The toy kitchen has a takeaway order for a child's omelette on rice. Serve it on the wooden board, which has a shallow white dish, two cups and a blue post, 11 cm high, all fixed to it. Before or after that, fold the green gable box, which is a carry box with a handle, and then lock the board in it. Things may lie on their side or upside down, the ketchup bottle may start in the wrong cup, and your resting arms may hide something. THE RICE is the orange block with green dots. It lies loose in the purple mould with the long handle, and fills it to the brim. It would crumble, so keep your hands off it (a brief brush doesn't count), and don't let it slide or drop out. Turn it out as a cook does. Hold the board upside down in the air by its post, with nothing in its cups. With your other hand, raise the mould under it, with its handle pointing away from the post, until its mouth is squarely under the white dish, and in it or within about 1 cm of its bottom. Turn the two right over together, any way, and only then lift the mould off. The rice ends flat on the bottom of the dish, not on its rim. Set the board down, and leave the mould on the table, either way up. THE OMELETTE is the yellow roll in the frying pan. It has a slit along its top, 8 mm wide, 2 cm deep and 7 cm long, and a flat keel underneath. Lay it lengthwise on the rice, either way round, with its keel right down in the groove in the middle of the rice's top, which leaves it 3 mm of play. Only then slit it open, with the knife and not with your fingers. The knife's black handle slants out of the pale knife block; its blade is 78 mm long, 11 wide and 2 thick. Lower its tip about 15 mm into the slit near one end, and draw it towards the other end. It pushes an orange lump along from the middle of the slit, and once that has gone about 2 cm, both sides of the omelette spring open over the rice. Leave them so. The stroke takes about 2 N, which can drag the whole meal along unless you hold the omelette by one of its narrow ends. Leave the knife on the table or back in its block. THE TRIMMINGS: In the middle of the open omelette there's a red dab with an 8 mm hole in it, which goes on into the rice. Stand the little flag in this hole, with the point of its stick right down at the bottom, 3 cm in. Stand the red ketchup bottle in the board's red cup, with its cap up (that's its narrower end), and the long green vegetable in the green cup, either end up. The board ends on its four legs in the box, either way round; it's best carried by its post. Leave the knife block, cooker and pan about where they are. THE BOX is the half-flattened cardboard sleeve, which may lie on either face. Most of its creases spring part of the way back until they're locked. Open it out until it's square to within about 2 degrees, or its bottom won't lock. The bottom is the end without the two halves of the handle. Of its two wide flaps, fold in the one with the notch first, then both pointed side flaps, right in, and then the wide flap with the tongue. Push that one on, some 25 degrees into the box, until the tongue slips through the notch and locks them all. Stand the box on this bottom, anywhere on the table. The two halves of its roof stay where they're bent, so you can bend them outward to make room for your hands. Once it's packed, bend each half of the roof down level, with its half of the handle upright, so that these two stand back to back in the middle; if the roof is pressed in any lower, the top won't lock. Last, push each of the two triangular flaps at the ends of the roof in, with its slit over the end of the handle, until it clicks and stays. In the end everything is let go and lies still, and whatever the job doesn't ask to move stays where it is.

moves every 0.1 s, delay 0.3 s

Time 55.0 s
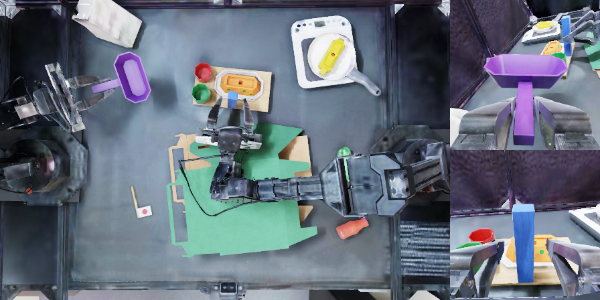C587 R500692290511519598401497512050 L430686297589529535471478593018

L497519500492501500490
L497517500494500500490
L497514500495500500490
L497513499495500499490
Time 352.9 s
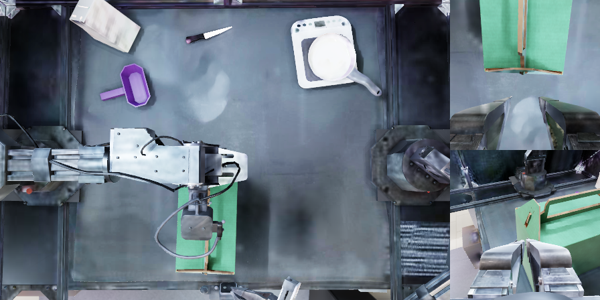C587 R498664188414538534463499407000 L484656250501600498600499500030

R525492535499480499540 L479488516490482492532
R517496530499487499540 L486493510493487494520
R517498531499488500533 L487496507494489495500
R520499532499487500520 L487498507493488495500
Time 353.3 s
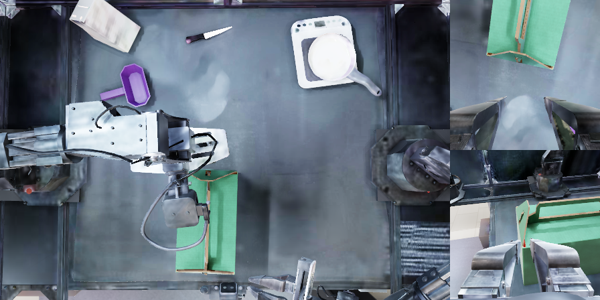C587 R507660195409539511487498401029 L478649255513599489597489521059

R520498534498487500508 L487497508493488495500
R520500537499489501500 L487498510492487495500
R521502538499489501500 L486499509492487495500
R522502538499490501500 L486499510492487495500
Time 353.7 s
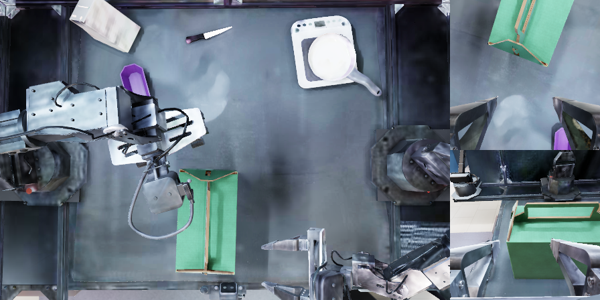C587 R512657203408538497501495400061 L474648258520597485593486533061

R522503539500492501500 L486499510492487495500
R522504539501494501500 L487501510492487495500
R521506538501495501500 L488501509492487495500
R521507538502497500500 L487501510492486495500
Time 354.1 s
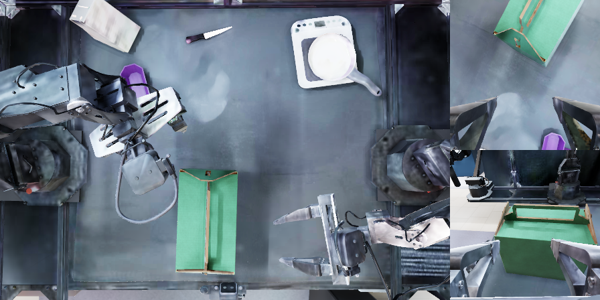C587 R519653215407534483515493401061 L468647261529594480586483547061

R520508539503498499500 L487501510492486495500
R520507538503499499500 L487501510492486495500
R520508538505501497500 L487502511491487496500
R520509538505503497500 L487503511491487495500
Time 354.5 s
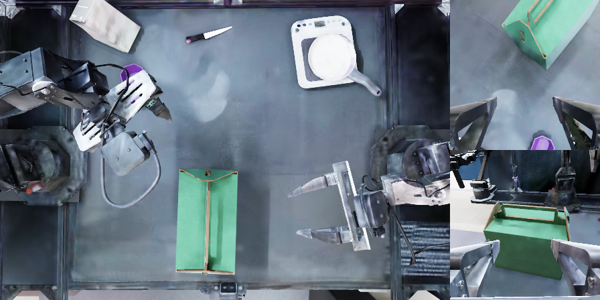C587 R527650230407529478522496403061 L462646265540589478575481563061

R519509537504503496500 L488503510491487496500
R519509538504505494500 L488503511492487495500
R518508538504505493500 L488504511491486495500
R516507535503505493500 L488503511491487495500
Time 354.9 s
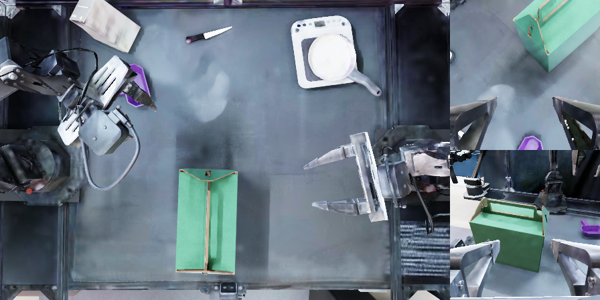C587 R533649241406529481521504402061 L458646269549585478565482574061

R515501537502506492500 L488504511491487496500
R516499537502506490500 L488503512491487495500
R516498538501506489500 L489504512491488495500
R516498538498504488500 L488504512491488495500
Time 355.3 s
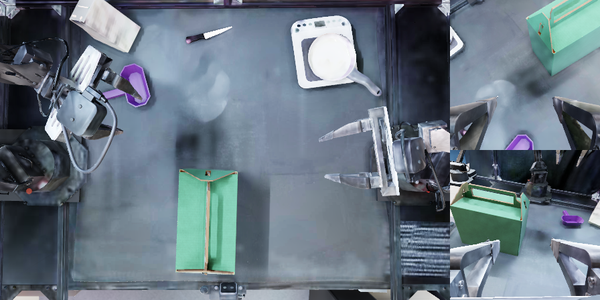C587 R539650253407536488516510402062 L452645272558579479551485584061

R514500536496502487500 L489504511492488495500
R513500533494502488500 L491505510492490496500
R509500525494501491500 L494504508493492497500
R507501520494500492500 L495505507493493498500
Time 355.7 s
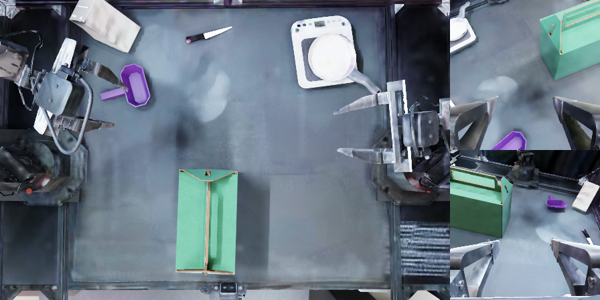C587 R546649267413550495513513402062 L446645276567572483535489593061

R505501518493499493500 L495505506494494498500
R504501516493499494500 L495505506494495498500
R503500514494500496500 L496504505495496498500
R502500512494500497500 L497505505495496499500
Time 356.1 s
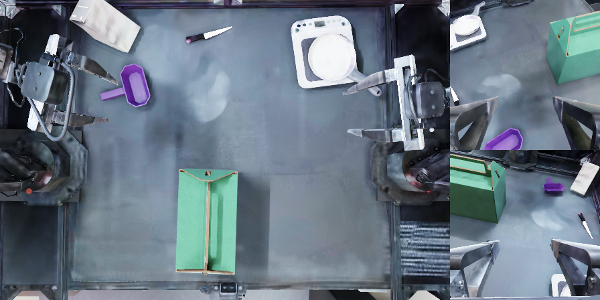C587 R550648274419558494514509401062 L444646278571569486527492596061

R501500511494500497500 L498505504495497499500
R502500511494500498500 L499504504495497499500
R502500511495500498500 L498504504495497499500
R501501510495500498500 L499504504496497499500
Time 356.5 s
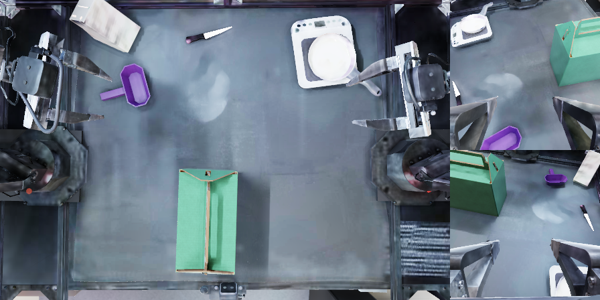C587 R551648277423563490516505401062 L442646280574566488521495598061

R499501507496500499500 L500504503496498500500
R498501504496501500500 L502504502497499500500
R498501503497501501500 L503504501497500501500
R498500503497501501500 L503504502497500501500
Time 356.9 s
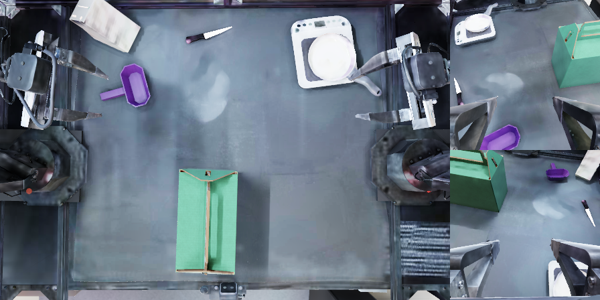C587 R553648280426566488517502402062 L440646281575565489517496598061

R498500503497501501500 L503504501497500500500
L502504502
L502502501
hold
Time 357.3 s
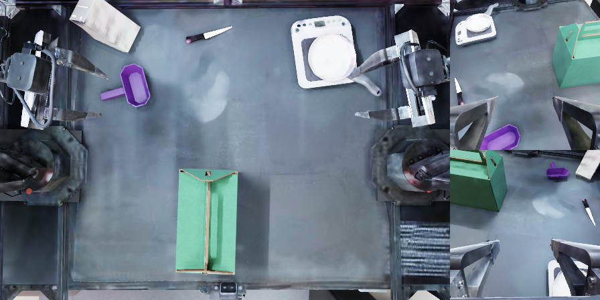C587 R552648281425565487517500401062 L441646281575565489517497598061

hold
hold
hold
hold
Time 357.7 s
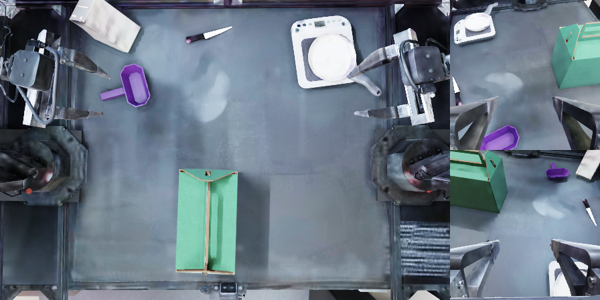C587 R552648281425565487517499401062 L441647281575565488517498599061

hold
hold
hold
hold
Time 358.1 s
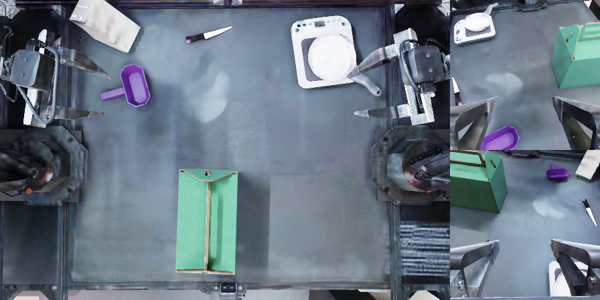C587 R552648281425565487517499401062 L441647281575565488517499599061

hold
hold
hold
hold
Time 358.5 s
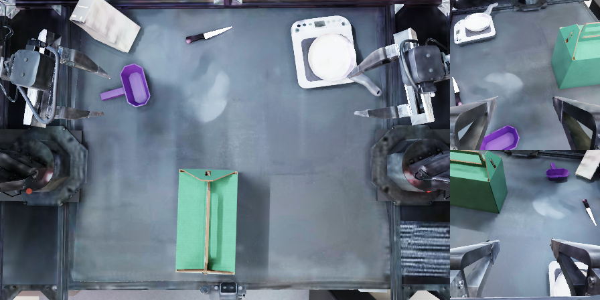C587 R552648281425565487517499401062 L441647281575565488517499599061

hold
hold
hold
hold
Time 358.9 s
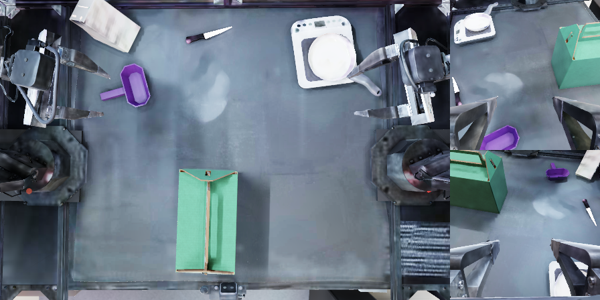C587 R552648281425565487517499401062 L441647281575565488517499599061

done
